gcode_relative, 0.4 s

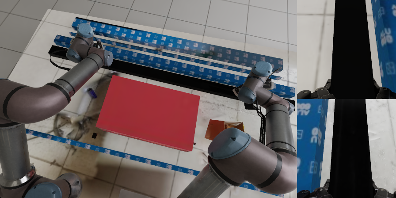R 778 -529 15, 0 -31 -95, -100 -2 0, 68. L 750 530 18, -1 31 -95, 100 2 0, 68. Camera 277 -36 938, 32 9 -94, 28 -96 0

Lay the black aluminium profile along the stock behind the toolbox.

T1 G91 G1 X0.4 Y-0.7 Z0.1 A0.0 B0.0 C0.0 S83.5
T2 G91 G1 X-0.4 Y0.0 Z1.2 A0.1 B-0.6 C0.0 S83.5
